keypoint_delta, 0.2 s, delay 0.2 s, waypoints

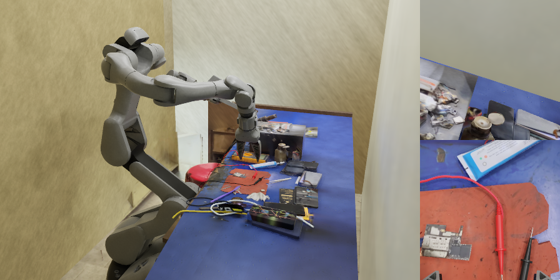R 177 704 1701, 11 94 32, 94 1 -34, 68. L 153 560 1997, 88 37 -29, -19 -30 -94, 119. Camera 825, 0 34 94, 100 0 0

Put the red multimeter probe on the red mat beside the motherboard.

R498488494499501501507499498
